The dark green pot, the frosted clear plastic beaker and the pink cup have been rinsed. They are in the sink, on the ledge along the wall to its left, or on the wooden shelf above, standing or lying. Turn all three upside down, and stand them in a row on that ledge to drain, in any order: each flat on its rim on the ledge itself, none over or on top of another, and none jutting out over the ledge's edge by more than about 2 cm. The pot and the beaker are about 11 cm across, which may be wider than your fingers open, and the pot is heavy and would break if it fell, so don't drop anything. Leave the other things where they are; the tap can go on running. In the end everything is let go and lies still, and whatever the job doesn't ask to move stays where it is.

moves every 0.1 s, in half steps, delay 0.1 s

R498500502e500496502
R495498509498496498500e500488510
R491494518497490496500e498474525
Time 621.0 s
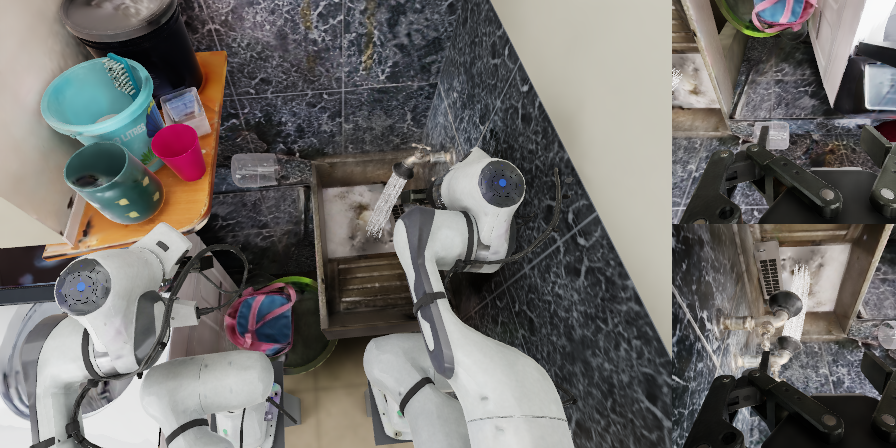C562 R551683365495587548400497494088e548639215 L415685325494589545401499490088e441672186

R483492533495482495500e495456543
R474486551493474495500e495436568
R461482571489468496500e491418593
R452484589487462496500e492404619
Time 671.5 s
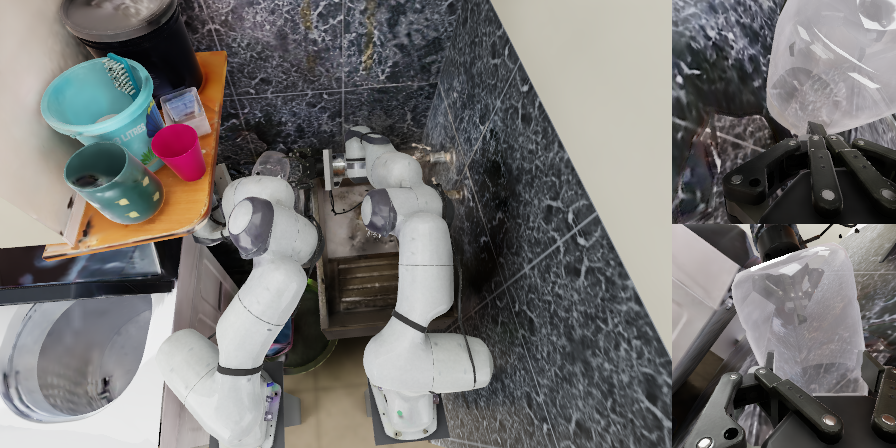C562 R446757441400502491492447584080e539682355 L424755438559541570530570435001e469665332

R476464480413498500500 L532488511508506497500
R477464482419498499500 L532490511508506497500
R477466482431500499500 L534490510508506497500
R477468484441500500500 L535488512508506497500
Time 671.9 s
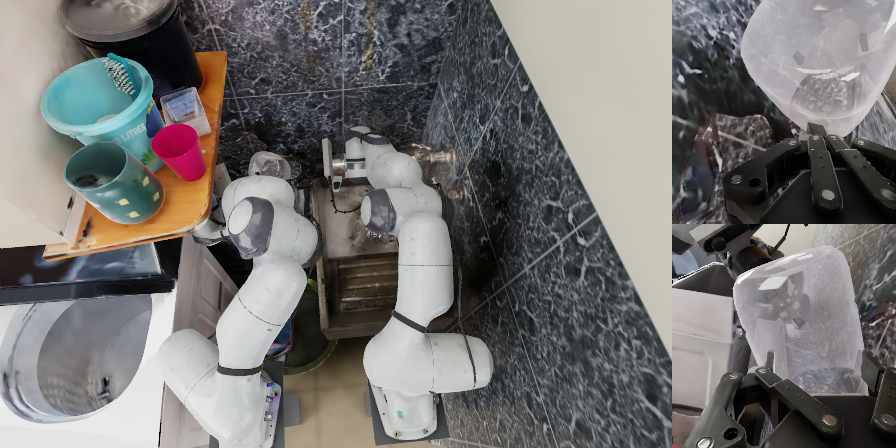C562 R446756440400500491491483598080e539682355 L424755438558541570530570435001e469665332

R472474490461504496500 L530494521502504502500
R469480499479510493500 L525500530497502505500
R465486512490514488500 L520506545489500510500
R463492520495518485500 L516510556484500511500
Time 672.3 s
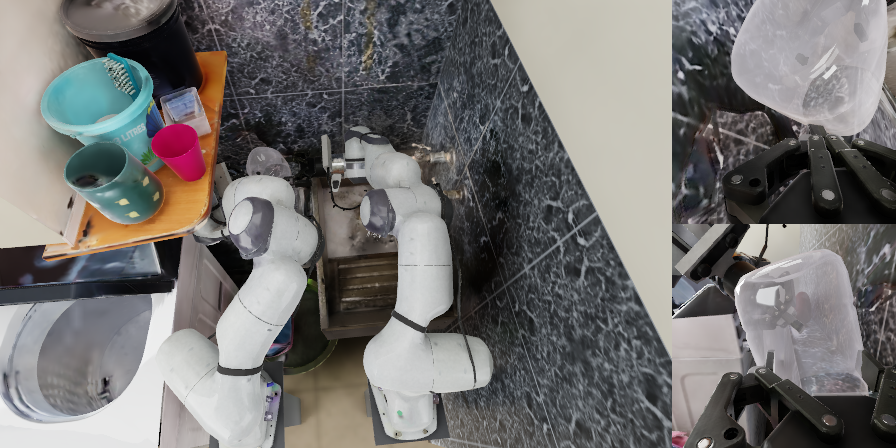C562 R445756441400500493493502600080e538682355 L423756439556542571530570435001e469666332

R462496525497518482500 L515514562480502512500
R462496525499518482500 L516516560480504512500
R465494518499516484500 L519518552483506509500
R466492514498514486500 L520520545487508508500
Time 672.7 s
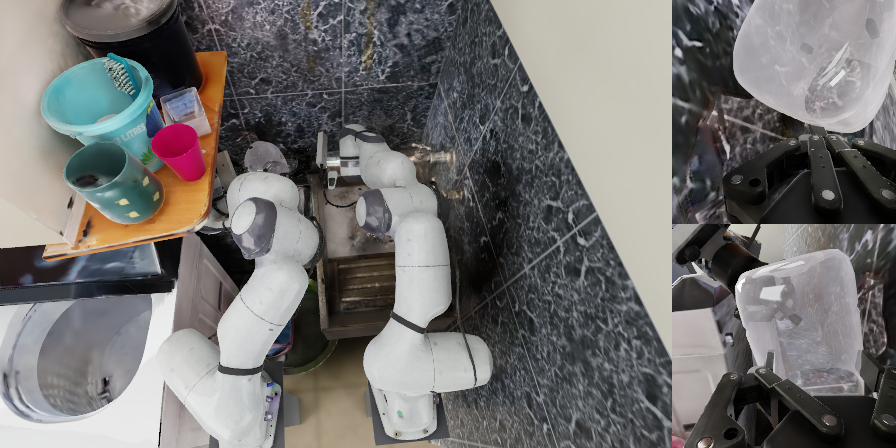C562 R443757447400507501501503600080e536680355 L420757446549552570529566431001e469667333

R467490512498512490500 L523520539489508506500
R469488509498510490500 L524518533488508504500
R471486509499508492500 L525516530488508504500
R475484506499508494500 L527512526490508502500
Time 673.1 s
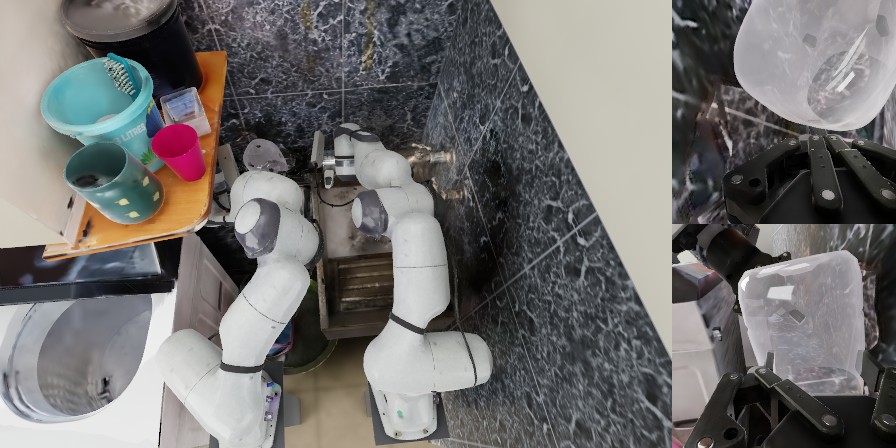C562 R441759450401512505506503600080e533679354 L418759451546557568527564428001e469671334

R475482508499508494500 L527508526492508501500
R473482509499506496500 L525508526492508501500
R471482509499506494500 L523508527492508501500
R473480507499506496500 L524506522494508499500
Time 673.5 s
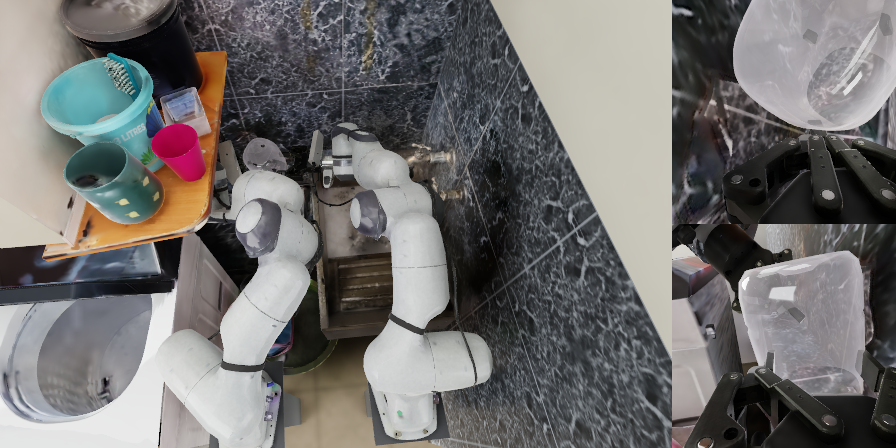C562 R440760451401514508508504600080e532679354 L418760453545560566526562426001e469673335

R474480504 L525506518496508499500
R476480500 L529504513498508498500
R479478497 L530504511498508498500
R479478497 L530502509498508498500
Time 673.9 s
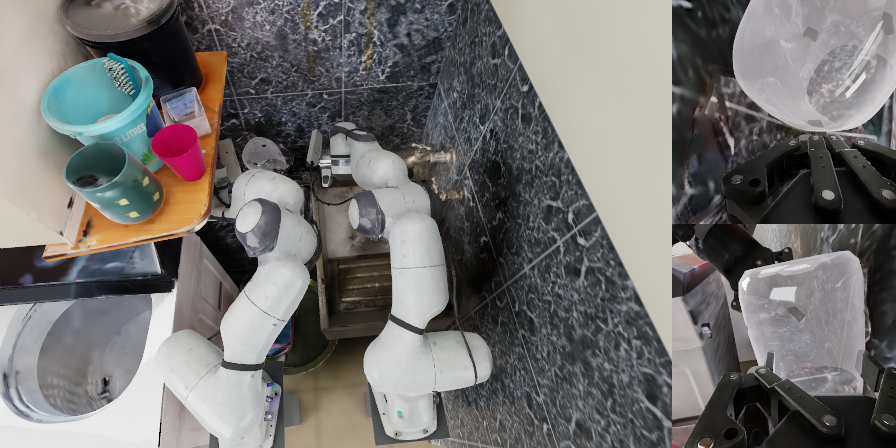C562 R440760452402516509510504599080e532679354 L417761454544561565526561425001e468674336

R479478497 L530502509498508498500
R479478497 L530502509498508498500
R479478497 L530502509498508498500
R479488497496502501500 L530508509498508498500
R478498500492502501500 L530514509498508498500
R478508500488504502500 L530520509498508498500
R478516502486504502500 L530526509497508496500
R478522504486504502500 L528528510497508496500
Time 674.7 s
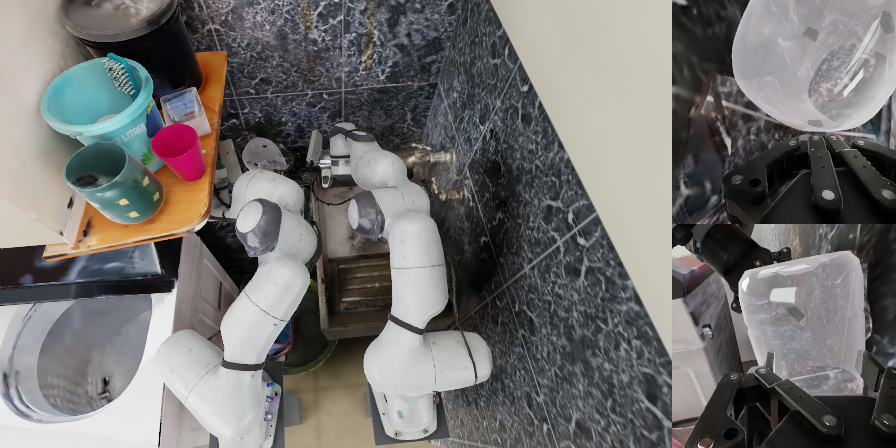C562 R440762452402516509510507599080e531680354 L417762454544562565525561425001e468675336

R477524508486504502500 L528526511499508496500
R477524510486504502500 L528524511501508496500
R478524512486504502500 L529522513501506496500
R478514512492504503500 L531514513503506493500
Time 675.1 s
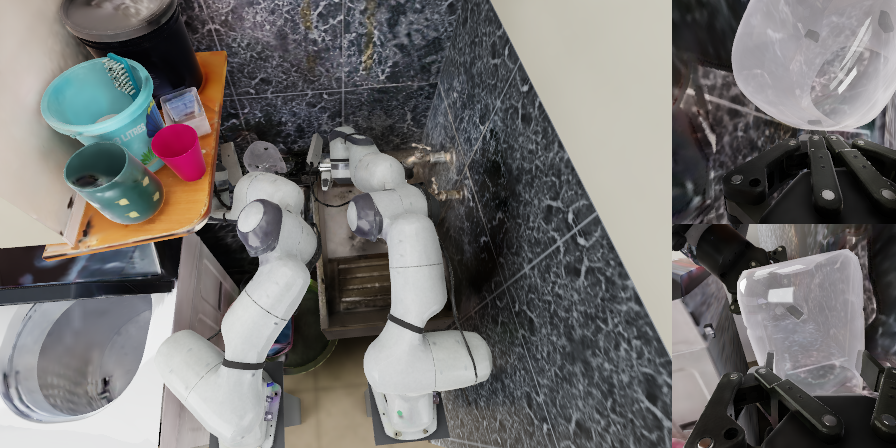C562 R440767452402517509511516598080e531683354 L416766453543564563525559423001e468677336

R480512512492504503500 L533512515503508493500
R480508512492504503500 L533510515505508493500
R477508510492502503500 L533510517505508493500
R477508510492502503500 L533510515505508493500
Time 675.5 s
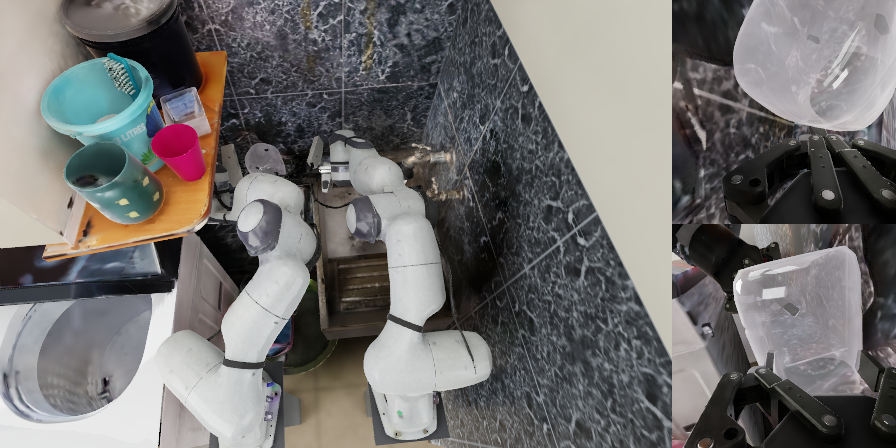C562 R440770452402517509512519597080e530687355 L416768453543564563525559423001e468678337

R475508508492502503500 L533512515505508493500
R475508508492502503500 L535512514505508493500
R477502506494502503500 L535510516505508493500
R477502506 L537510514505508495500
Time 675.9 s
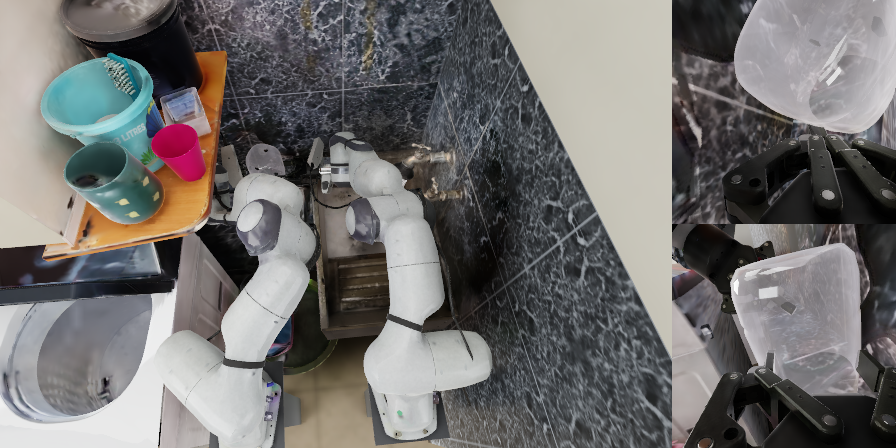C562 R440773453402516509513523596080e530689355 L416769453543564563525559423001e467679337

R478502504 L537510514505508495500
R478502504 L537510514505508495500
R478502504 L537510514505508495500
R478500504 L537510514505508495500
R478500504 L537510514505508495500
R478500504 L537510512505508495500
R478500504 L537510512505508495500
R480500503500502500508 L531504505505508495500
R482500503500502500508 L526498498505508495500
